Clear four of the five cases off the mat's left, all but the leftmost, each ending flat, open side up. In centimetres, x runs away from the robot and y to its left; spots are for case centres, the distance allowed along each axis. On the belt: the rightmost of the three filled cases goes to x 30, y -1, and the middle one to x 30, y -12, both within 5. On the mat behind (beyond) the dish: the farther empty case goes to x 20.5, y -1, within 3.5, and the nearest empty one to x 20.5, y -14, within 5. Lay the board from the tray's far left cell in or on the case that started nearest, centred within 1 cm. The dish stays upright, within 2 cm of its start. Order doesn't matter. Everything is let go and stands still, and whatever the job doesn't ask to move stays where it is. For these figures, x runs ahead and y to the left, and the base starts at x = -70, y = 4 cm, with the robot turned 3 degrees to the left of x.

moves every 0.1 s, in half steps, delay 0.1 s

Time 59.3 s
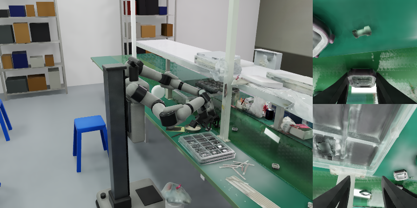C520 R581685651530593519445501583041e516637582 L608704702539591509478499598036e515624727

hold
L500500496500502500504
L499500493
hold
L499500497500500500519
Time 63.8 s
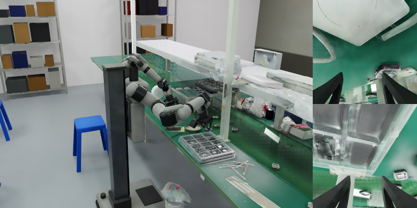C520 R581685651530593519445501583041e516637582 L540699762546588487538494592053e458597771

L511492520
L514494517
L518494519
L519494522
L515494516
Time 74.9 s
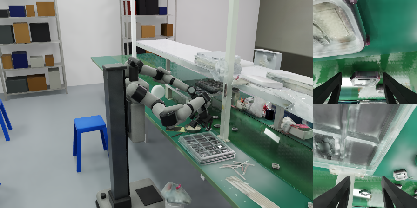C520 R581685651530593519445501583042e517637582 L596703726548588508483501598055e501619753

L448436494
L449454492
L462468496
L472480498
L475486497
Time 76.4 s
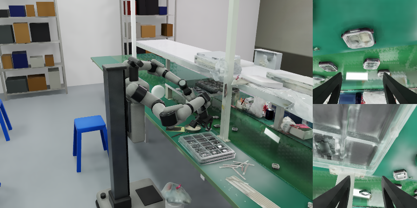C520 R581685651530593519445501583042e517637582 L581689720548587507483501599055e490607761

L497498503
L497498503
L497498503
L497496501
L497496501
hold
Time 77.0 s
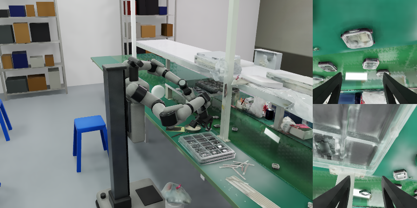C520 R581685651530593519445501583042e517637582 L580689720548587508482501598055e490607761

hold
hold
hold
hold
hold
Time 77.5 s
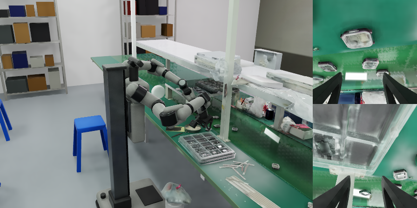C520 R581685651530593519445501583042e517637582 L580689720548587508482500598055e490607761

hold
hold
hold
hold
hold
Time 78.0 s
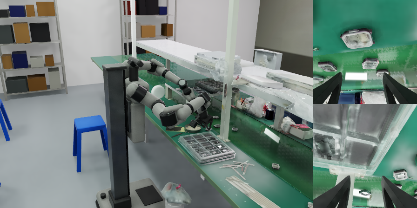C520 R581685651530593519445501583042e517637582 L580689720548587508482500598055e490607761

hold
hold
hold
hold
hold
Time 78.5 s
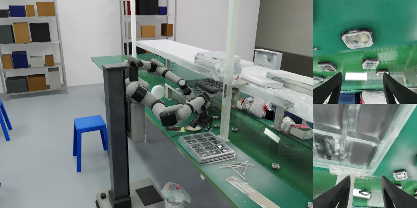C520 R581685651530593519445501583042e517637582 L580689720548587508482500598055e490607761

done
